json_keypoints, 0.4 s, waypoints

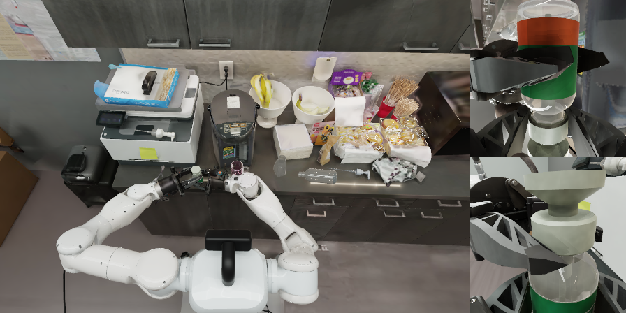R 446 184 134, 22 96 -17, 97 -22 0, 35. L 440 158 188, 45 -89 2, 89 46 0, 35. Camera -174 -25 1209, 57 2 -82, 2 -100 -1
{"right": {"points": [419.7, 68.7, 154.2, 419.5, 190.1, 134.0, 472.7, 178.0, 134.2]}, "left": {"points": [385.0, 264.5, 186.1, 464.1, 170.1, 188.5, 415.1, 145.1, 188.3]}}

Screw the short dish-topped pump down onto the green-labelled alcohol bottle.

{"right": {"points": [451.9, 65.0, 154.5, 422.2, 181.2, 134.0, 461.9, 184.6, 134.3]}, "left": {"points": [425.1, 275.2, 187.1, 469.1, 160.7, 190.4, 418.2, 152.7, 189.8]}}
